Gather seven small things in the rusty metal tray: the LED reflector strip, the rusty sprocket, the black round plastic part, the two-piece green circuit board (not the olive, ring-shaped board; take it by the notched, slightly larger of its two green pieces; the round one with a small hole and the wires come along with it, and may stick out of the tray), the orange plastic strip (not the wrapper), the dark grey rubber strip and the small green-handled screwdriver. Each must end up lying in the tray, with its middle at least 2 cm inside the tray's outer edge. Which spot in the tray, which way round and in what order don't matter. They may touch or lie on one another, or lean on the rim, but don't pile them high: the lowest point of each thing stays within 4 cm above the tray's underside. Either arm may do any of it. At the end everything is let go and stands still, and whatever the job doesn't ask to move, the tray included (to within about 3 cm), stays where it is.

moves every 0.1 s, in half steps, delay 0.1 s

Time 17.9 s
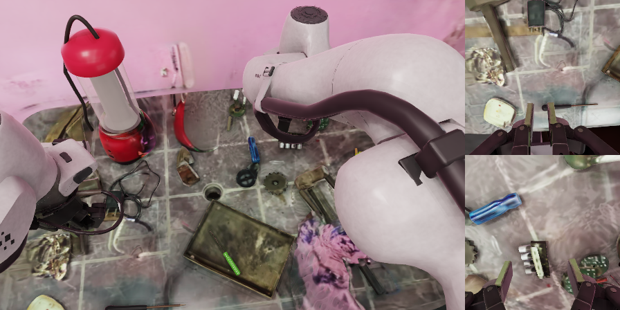C560 R532697390499600500522500598073e549574287 L428669306500600500600500507022e408549202

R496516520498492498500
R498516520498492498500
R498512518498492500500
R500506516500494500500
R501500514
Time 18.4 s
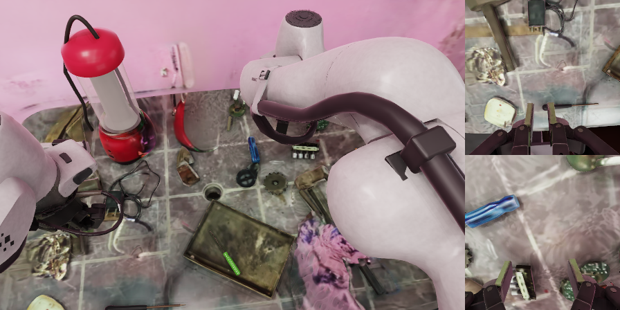C560 R531701391500600500519500598073e548576289 L428668306500600500600500507022e409549201

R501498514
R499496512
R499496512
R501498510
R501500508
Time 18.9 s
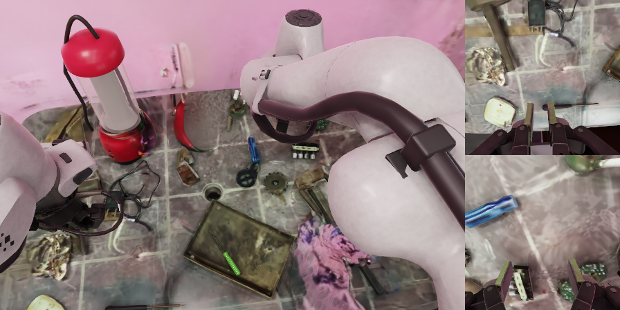C560 R531701392500600500518500598073e549577289 L428668306500600500600500507022e409549201

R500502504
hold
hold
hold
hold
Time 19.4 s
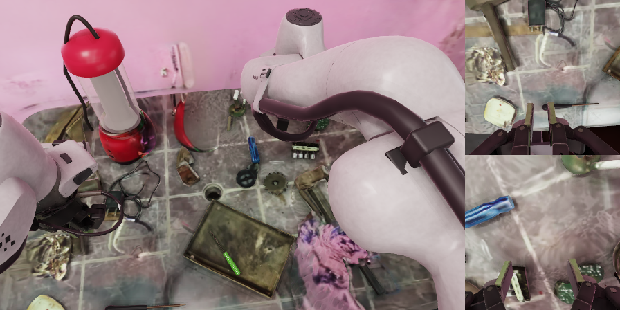C560 R531701393500600500517500598073e549577290 L428669306500600500600500507022e409549201

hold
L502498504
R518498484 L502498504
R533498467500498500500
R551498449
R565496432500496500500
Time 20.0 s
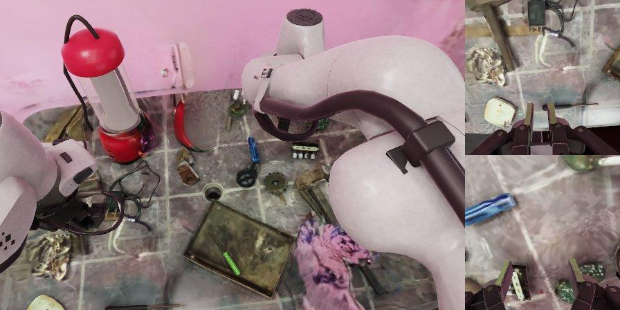C560 R533702392500600499517501599073e550577290 L428668306500600500600500507022e409549201

R571492426504496500500
R571488424506494503500
R556508435508494503500
R541522446508496503500
R526528460508496503500
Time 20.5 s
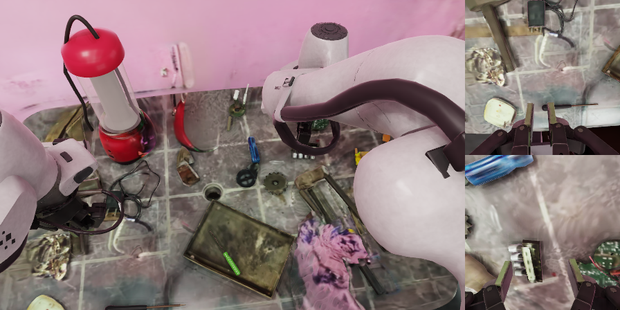C560 R543703384501600498514502599073e554572287 L428668307500600500600500507022e409549202

R513532471508498503500
R504530480508500503500
R501528486506500503500
R499524492
R501522494
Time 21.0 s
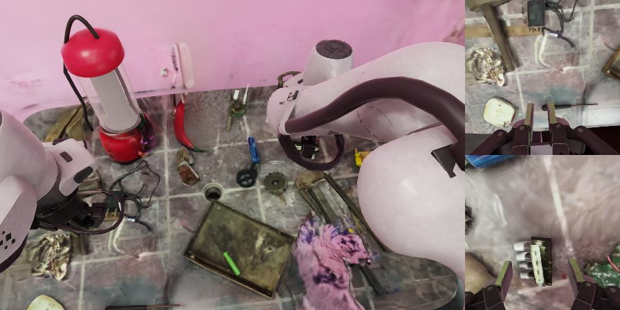C560 R547709380501600500512500599074e554572287 L428668307500600500600500507022e409549202

R500520496506502503500
R502518498506502503500
R502514498506502505500
R503512490502502504500
R503510486
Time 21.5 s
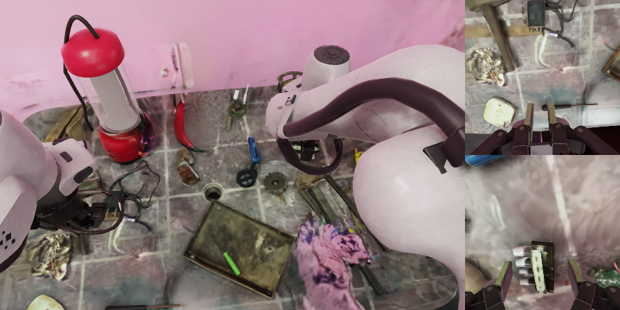C560 R547712379501600500512500599074e554573288 L428668307500600500600500507022e409549202

R502508484500502502500
R499506486
R499504486
R499502488
R501502488
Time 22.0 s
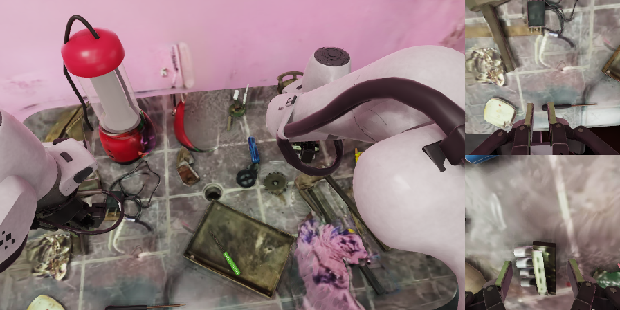C560 R547713379501600499512501599074e554573288 L428668307500600500600500507022e409549202

R501502488
R501502488
R499502490
R499498494
R498496498
R498494498
R498494498
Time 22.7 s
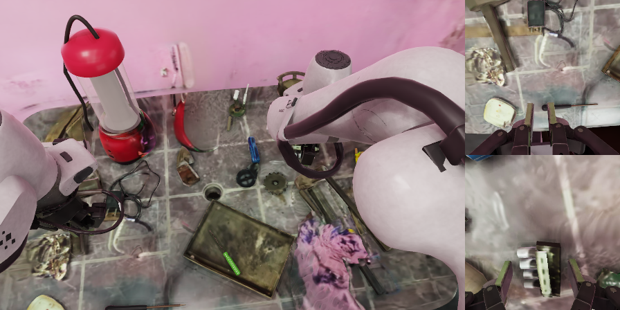C560 R547714378501600499513501599074e554573288 L428668307500600500600500507022e409549202

R498494498
R498494498
R498496498
hold
hold
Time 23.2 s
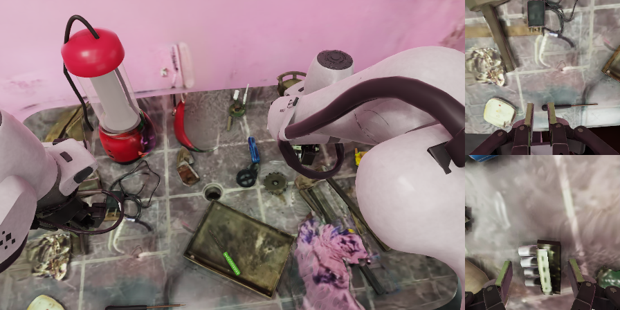C560 R547713377500600500513500599074e554573288 L428668307500600500600500507022e409549202

hold
hold
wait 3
R500502502500500500460
R500502502500500500460
R500502502500500500460
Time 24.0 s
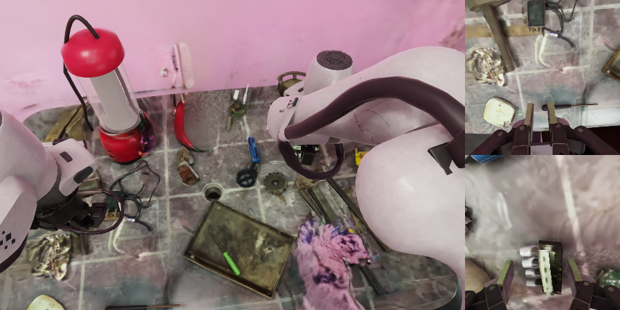C560 R547713377500600500513500599066e554572288 L428668307500600500600500507022e409549202

R500502502500500500460
R500504502500500500460
R500504502500500500460
R500480502500500500460
R500456502500500500460
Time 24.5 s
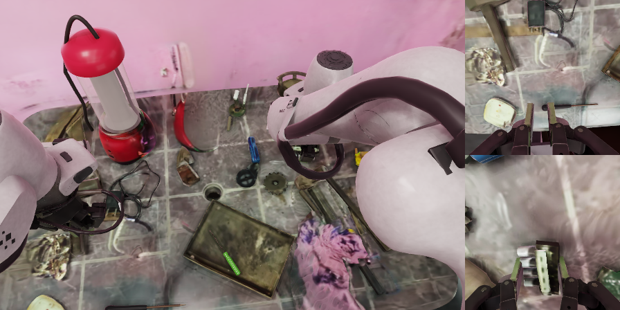C560 R547713377500600500513500599047e554572287 L428668307500600500600500507022e409549202

R497428494
R495406485498498500490
R490400461496496498490
R488404439496494498490
R484426416496494496490
